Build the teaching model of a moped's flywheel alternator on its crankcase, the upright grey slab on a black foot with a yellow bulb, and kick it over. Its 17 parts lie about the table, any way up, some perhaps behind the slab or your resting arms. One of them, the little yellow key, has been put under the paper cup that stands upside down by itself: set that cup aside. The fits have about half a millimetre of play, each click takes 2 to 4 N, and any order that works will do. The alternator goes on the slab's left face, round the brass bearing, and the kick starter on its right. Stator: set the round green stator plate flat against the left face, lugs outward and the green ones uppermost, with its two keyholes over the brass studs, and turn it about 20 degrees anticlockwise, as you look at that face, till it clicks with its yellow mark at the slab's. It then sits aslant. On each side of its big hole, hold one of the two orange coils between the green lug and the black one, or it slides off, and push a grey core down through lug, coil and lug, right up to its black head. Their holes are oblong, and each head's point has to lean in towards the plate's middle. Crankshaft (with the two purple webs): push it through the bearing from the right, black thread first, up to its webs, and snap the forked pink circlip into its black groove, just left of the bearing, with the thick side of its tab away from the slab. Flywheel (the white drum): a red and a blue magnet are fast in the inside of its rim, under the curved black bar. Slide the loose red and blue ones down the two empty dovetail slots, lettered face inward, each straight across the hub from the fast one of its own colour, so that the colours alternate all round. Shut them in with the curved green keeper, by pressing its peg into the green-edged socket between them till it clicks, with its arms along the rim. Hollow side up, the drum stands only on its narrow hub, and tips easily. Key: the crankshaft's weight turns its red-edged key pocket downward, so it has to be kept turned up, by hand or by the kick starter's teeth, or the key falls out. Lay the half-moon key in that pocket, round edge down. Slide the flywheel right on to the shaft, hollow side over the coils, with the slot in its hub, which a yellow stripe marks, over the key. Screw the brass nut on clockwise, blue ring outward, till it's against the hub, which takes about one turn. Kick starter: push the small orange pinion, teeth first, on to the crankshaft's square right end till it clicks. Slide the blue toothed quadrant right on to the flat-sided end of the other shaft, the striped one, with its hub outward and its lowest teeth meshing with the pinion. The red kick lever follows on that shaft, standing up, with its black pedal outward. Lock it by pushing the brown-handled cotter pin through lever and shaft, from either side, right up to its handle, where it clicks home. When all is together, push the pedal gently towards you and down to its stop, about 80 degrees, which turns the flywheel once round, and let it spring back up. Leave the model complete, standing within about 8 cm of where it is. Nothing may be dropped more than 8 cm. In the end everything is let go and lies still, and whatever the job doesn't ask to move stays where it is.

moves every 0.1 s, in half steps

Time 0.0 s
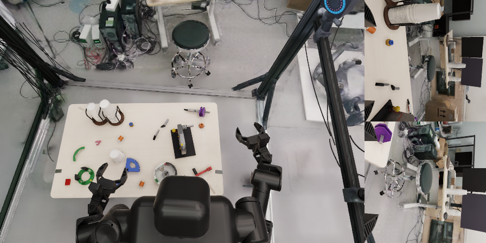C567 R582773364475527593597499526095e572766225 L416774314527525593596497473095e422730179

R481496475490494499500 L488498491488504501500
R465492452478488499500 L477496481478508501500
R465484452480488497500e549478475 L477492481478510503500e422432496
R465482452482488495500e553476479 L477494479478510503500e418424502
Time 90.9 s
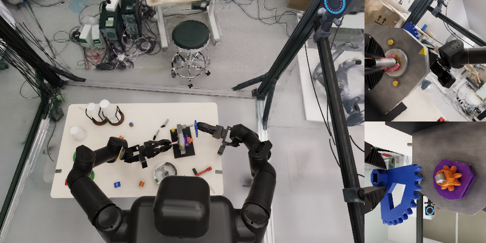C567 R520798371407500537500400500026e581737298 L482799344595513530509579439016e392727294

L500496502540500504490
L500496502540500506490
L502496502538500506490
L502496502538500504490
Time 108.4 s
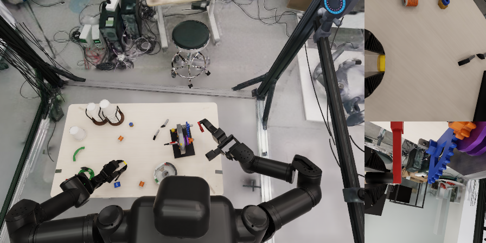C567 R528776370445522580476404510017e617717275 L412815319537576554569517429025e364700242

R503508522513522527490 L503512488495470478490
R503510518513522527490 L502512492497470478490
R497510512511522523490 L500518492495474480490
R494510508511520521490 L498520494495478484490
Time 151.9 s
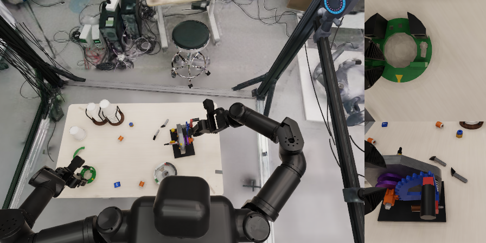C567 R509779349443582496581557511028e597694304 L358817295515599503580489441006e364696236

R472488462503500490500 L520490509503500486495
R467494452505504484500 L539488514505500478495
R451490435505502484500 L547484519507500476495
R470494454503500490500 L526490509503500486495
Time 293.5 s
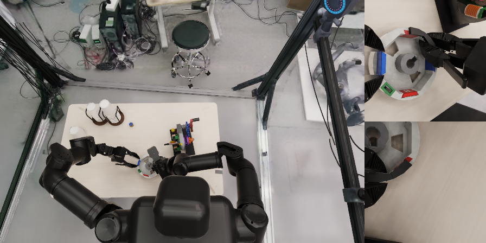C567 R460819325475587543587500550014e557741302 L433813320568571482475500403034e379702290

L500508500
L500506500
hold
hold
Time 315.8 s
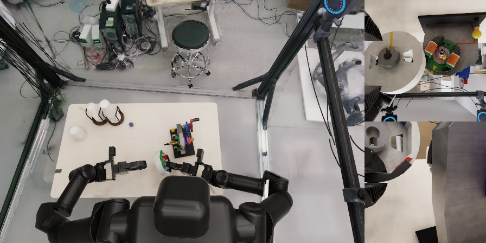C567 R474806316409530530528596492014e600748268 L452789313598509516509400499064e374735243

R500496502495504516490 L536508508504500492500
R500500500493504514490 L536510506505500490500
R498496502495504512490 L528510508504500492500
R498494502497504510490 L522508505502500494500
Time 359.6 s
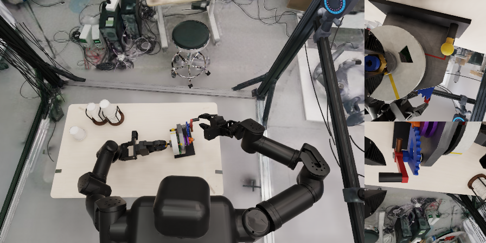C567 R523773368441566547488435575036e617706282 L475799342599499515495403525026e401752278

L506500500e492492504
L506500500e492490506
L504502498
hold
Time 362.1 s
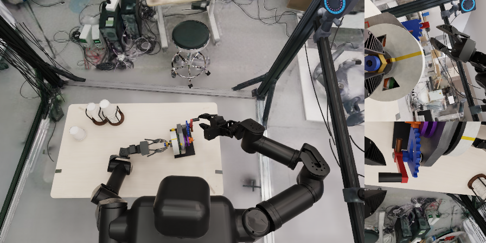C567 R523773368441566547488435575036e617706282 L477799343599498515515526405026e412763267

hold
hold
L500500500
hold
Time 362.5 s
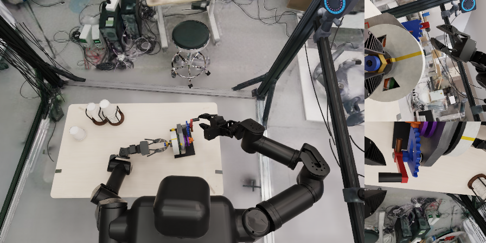C567 R523773368441566547488435575036e617706282 L477798343599499515515526405026e412763267

hold
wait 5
L500500500500500500517
L500500500500500500517
L500500500500500500515
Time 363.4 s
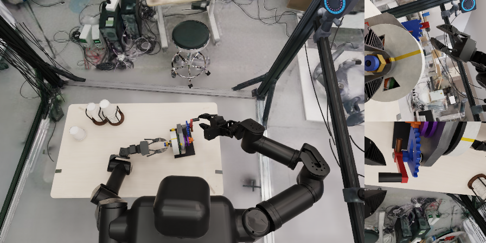C567 R523773368441566547488435575036e617706282 L477798343599499515515526405037e412763266

L500500500500500500507
hold
hold
hold
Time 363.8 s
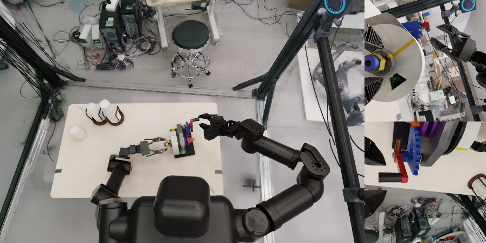C567 R523773368441566547488435575036e617706282 L477798343599499515515526405041e411762266

hold
L498500502460500494500
L500500500454500493500
L503500490436504491500
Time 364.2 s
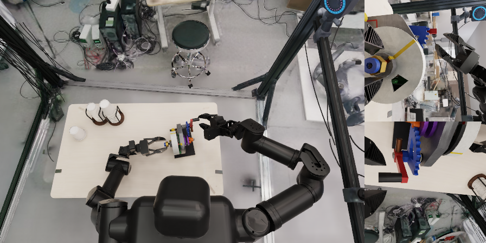C567 R523773368441566547488435575036e617706282 L476799344599499516516500401041e406761263

L504500494409504485500
L500498492395504484500
L504494492395504482500
L504496492395504482500
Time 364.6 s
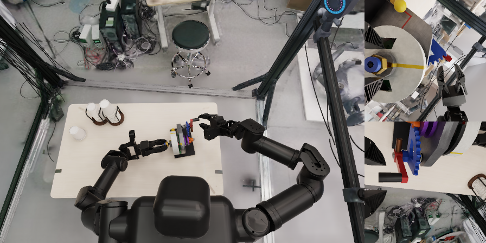C567 R523773368441566547488435575036e617706282 L477799343599498516510430429041e397756262

L502494498397504484500
L500494502397504484500
L498496506397502484500e527498554
L498498508397500484500e545502563
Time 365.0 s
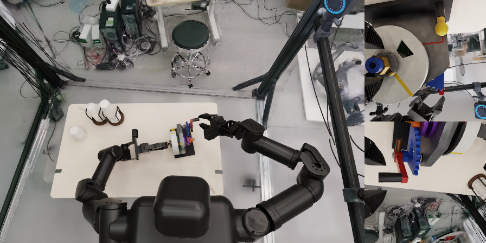C567 R523773368441566547488435575036e617706282 L477799341599499515499400499041e399754271

L495494510429498488500
L493494512460500494500
L496496508484500497460
L500498506496498498460
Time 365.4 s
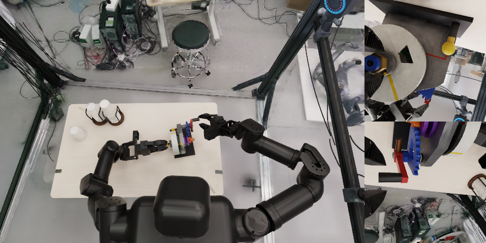C567 R523773368441566547488435575036e617706282 L477798342599499515495403525031e403754277

L500500502500498500468
L500500502500498500472
L500500502500500500472
L500500502500500500472
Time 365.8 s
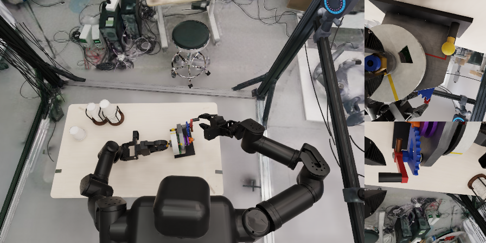C567 R523773368441566547488435575036e617706282 L477798342599499515495403525029e403754276

hold
hold
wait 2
L500500502540500506490
L500500502579498512490
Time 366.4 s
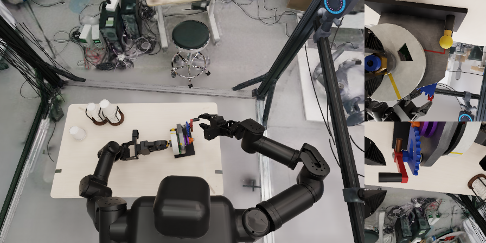C567 R523773368441566547488435575036e617706282 L477798343599498515497400507029e401754274

L500500498595498515490
L500500494595500513490
L504500494593500515490
L508498496593498515490
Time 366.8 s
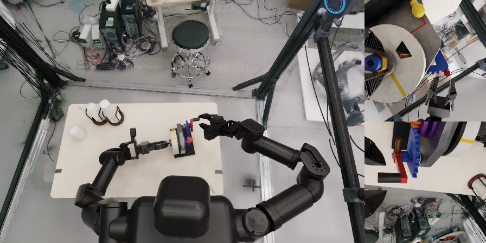C567 R523773368441566547488435575036e617706282 L477799343599499515509420441029e398756263

L506498496593500513490
L504498494592500511490
L502500496592500511490
L502500496591498513490
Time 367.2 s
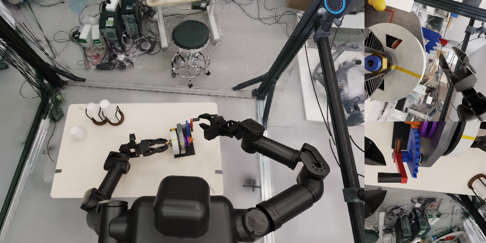C567 R523773368441566547488435575036e617706282 L477799343599499515515477404029e404761260

L504500500591498513490e567528518
L506500500591500513490e580524544
L506500500554500507490
L504500502514500501490
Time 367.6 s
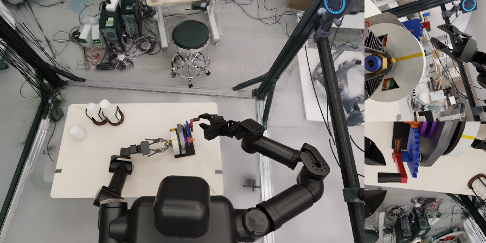C567 R523773368441566547488435575036e617706282 L478799343599499515515526405029e415764265

hold
L502498498
L500500500
hold
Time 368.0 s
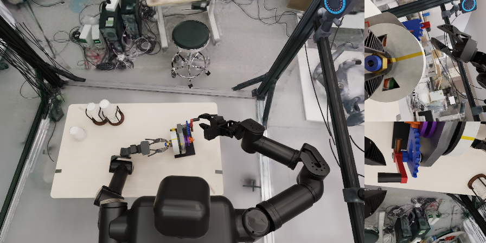C567 R523773368441566547488435575036e617706282 L478799343599498515515526405029e415764266

hold
hold
hold
hold
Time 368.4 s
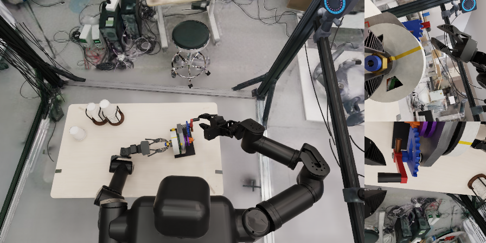C567 R523773368441566547488435575036e617706282 L478799343599498515515526405029e415764266

hold
hold
hold
hold
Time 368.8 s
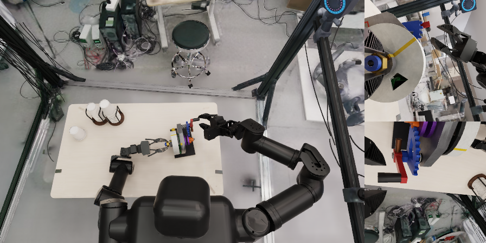C567 R523773368441566547488435575036e617706282 L478799343599498515515526405029e415764266

hold
hold
hold
L500500500500498500514
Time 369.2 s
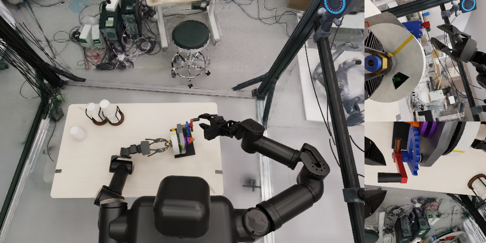C567 R523773368441566547488435575036e617706282 L478799343599498515515526405029e415764266

L500500500500498500514
L500500498500500500512
L498502498498500502505
hold
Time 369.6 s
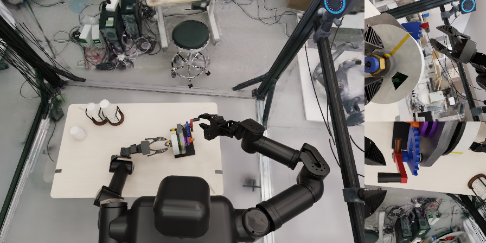C567 R523773368441566547488435575036e617706282 L478798343599498516516526405041e415764265

L498504498
L500504498
L498504498
L498504500462500494500
L500504498454502493500
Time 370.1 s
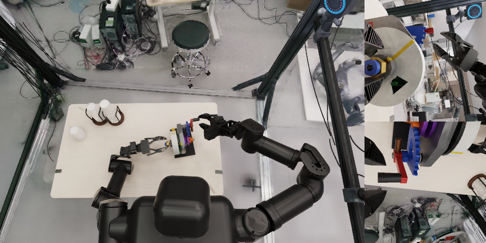C567 R523773368441566547488435575036e617706282 L477799344599498517517511402041e412764263

L503502490438504491500
L502502494452502493500
L501502490436504493500
L502502494407502485500
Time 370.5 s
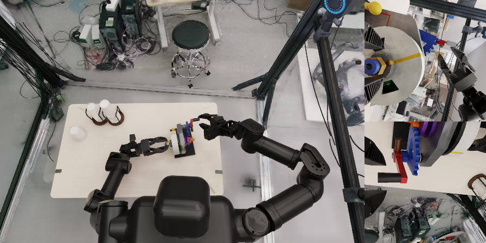C567 R523773368441566547488435575036e617706282 L477799344599498517515465408041e405761259

L502500492393504484500
L505500490393506484500
L502498496395506484500
L498498500397504486500
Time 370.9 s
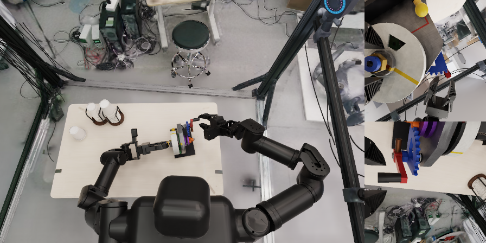C567 R523773368441566547488435575036e617706282 L478799343599498515504408461041e401758264

L496500504395502486500
L496498504395502484500e542494570
L496498506428502490500
L496496508460498494500
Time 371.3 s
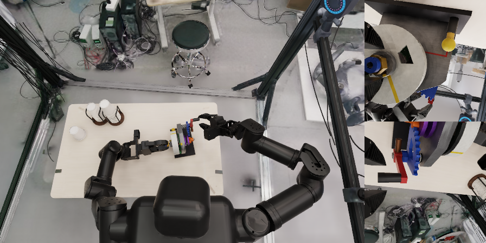C567 R523773368441566547488435575036e617706282 L478799343599499514496402521041e406756275

L496500506484498497460
L498502500494500498460e498494508
L500502500500500500468
L500504498500500502472
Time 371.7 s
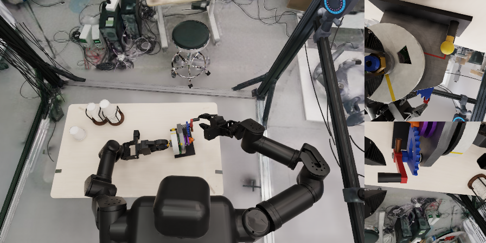C567 R523773368441566547488435575036e617706282 L478798343599498515494403525029e406755277

L500502498500500502472
L500502498500500500472
hold
hold
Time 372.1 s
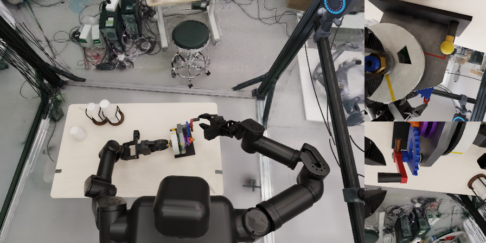C567 R523773368441566547488435575036e617706282 L478798343599498515494403525029e406756277

hold
hold
hold
L500502498544500508490
L500502498589500515490
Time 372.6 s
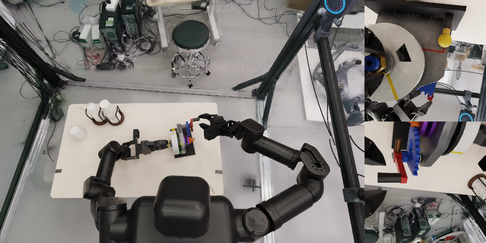C567 R523773368441566547488435575036e617706282 L478798344599498515497400504029e404756273

L500502496609500518490
L500502494607498518490
L500502494607498518490
L500502494605498518490
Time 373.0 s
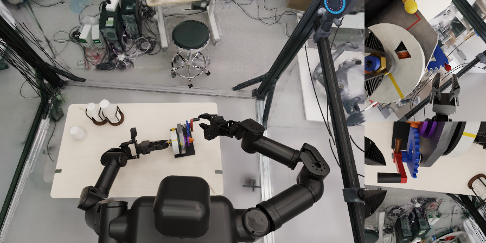C567 R523773368441566547488435575036e617706282 L478798344599499515510428431029e401759261

L504502496605498516490
L506504496605498514490
L508504498605498514490
L504502502597496513490
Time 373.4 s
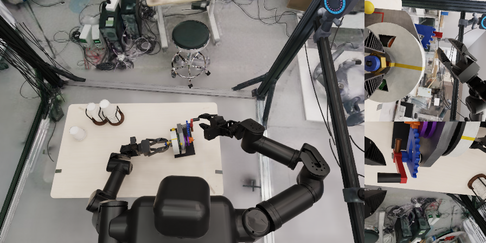C567 R523773368441566547488435575036e617706282 L478799343599499515515497401029e409763260

L502502500564498509490
L500502500534500506490
L498502500526500505490
L498502500516500503490
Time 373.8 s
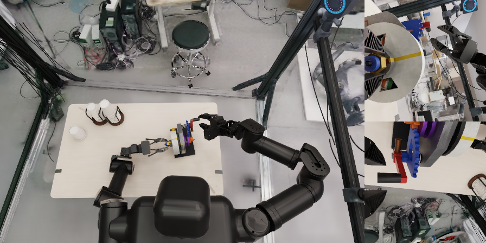C567 R523773368441566547488435575036e617706282 L478799343599498515515525404029e415764265

L502502502
L506502502
L508502500
L500500500
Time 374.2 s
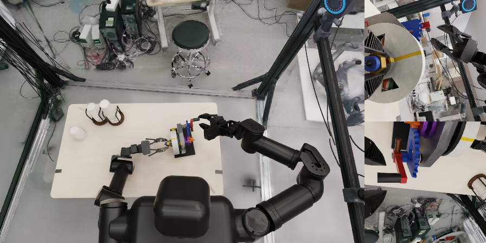C567 R523773368441566547488435575036e617706282 L478799344599499516515526405029e415764266

hold
hold
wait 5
L500500500500500500514
L500500500500500500514
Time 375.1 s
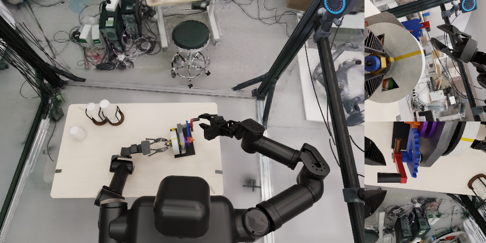C567 R523773368441566547488435575036e617706282 L478799343599499515515526405033e416764266

L500500500500500500512
L500500502500500500506
hold
hold
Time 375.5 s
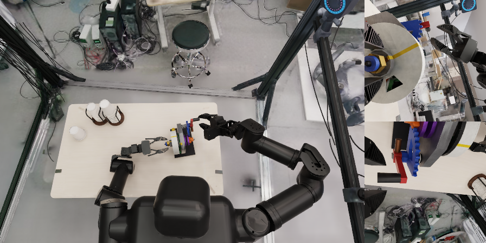C567 R523773368441566547488435575036e617706282 L479799344599499515515526405042e416764266

hold
hold
L498500502462500494500
L500500500456500494500
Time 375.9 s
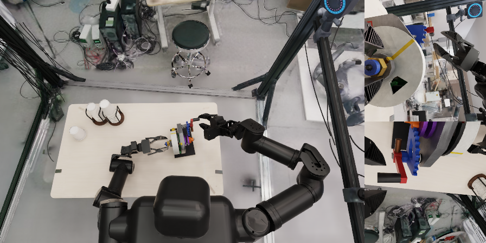C567 R523773368441566547488435575036e617706282 L478799345599498516516512402042e413764264

L501500490440502493500
L502500492452502493500
L501498490436504491500
L504498496407502485500
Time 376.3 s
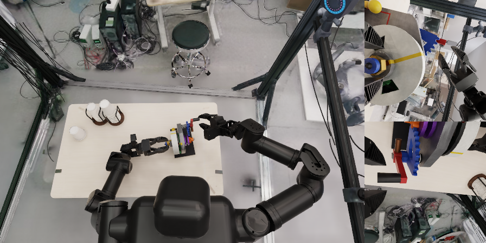C567 R523773368441566547488435575036e617706282 L478799344599498516515465407042e406762259

L502498494395502484500
L502496494393504484500
L500496496395504484500
L498492504397502484500
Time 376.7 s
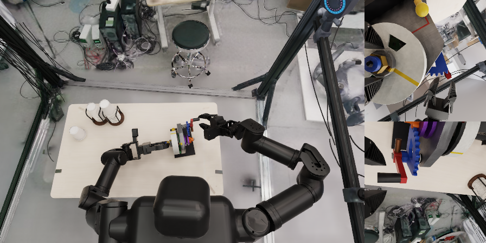C567 R523773368441566547488435575036e617706282 L479799343599499515505408461042e401758264

L496496506397502486500
L496496508397502484500
L496496508429500488500e535494556
L495498510460498494500
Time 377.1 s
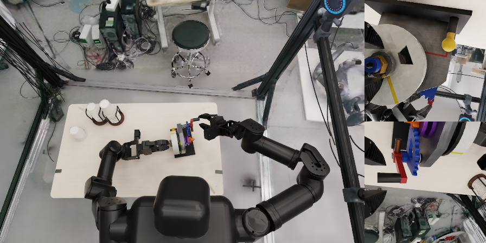C567 R523773368441566547488435575036e617706282 L479799343599499514497402521042e406756275

L496498508484498497460
L498498504496500498460
L500498502500500500468
L500502500500500502475
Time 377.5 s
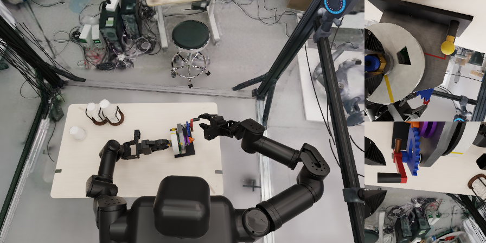C567 R523773368441566547488435575036e617706282 L479798344599499515495403525026e408756277

L500502500500500500475
L500502498500500500475
hold
hold
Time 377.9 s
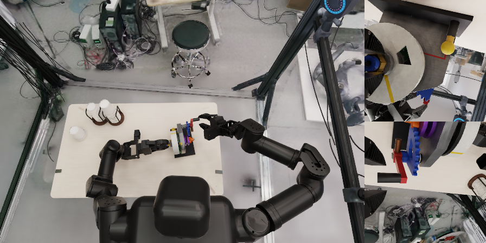C567 R523773368441566547488435575036e617706282 L479798344599499515495403525026e407756277

hold
hold
L500500500518500503490
L500500500534500506490
L500502498540500506490
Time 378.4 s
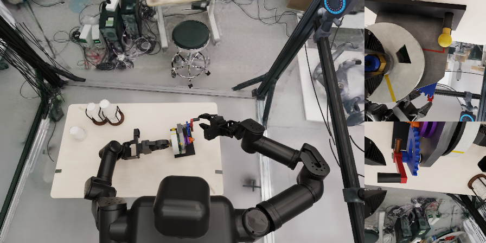C567 R523773368441566547488435575036e617706282 L478798344599499515497401510026e405757274

L500502498542500506490
L502502498542500508490
L502502498540500508490
L500502498540500506490
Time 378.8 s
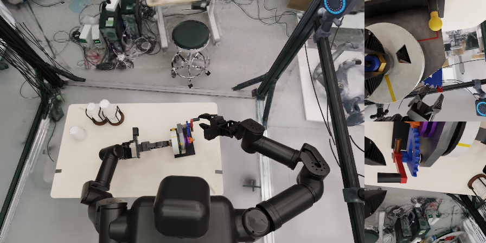C567 R523773368441566547488435575036e617706282 L478798344599499515502402480026e402757268

L500502498542500506490
L500502498542498506490
L498502498540498506490
L498502498540500506490
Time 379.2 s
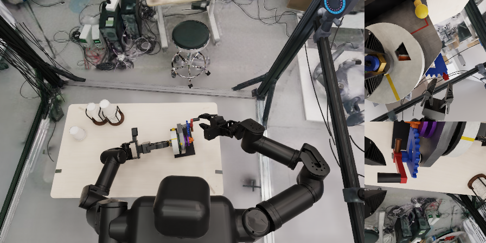C567 R523773368441566547488435575036e617706282 L479798344599499515506412452026e401758263

L502500498540500508490
L504500498540500506490
L504502498540500506490
L506502498540500506490
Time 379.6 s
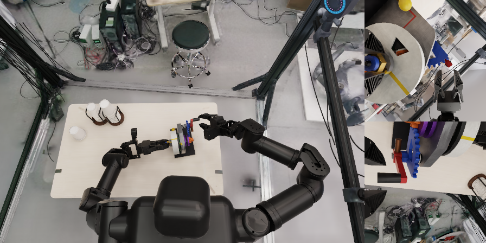C567 R523773368441566547488435575036e617706282 L479798344599499515510431429026e402759260

L506502498540498506490
L504500498538498504490
L500502498538500504490
L498502498540500506490
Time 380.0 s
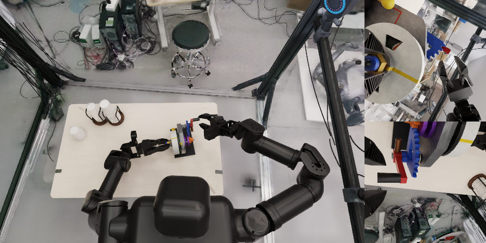C567 R523773368441566547488435575036e617706282 L479799344599499516513455412026e404761258

L498500498540500506490
L502500500540500506490
L504502502540500506490
L508502502540500504490
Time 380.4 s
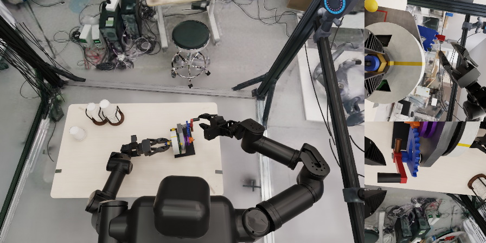C567 R523773368441566547488435575036e617706282 L479799344599499515515484402026e408763259

L506500502538500504490
L504500500538500506490
L500500500540500506490
L500502500540500506490
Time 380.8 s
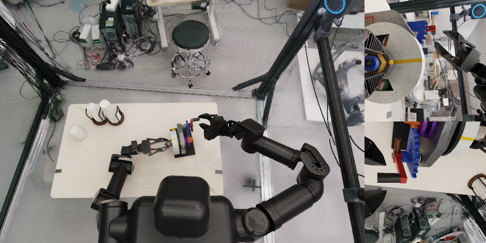C567 R523773368441566547488435575036e617706282 L479799344599499515516513402026e413764262

L500502500540500506490
L500502500522500503490
hold
hold
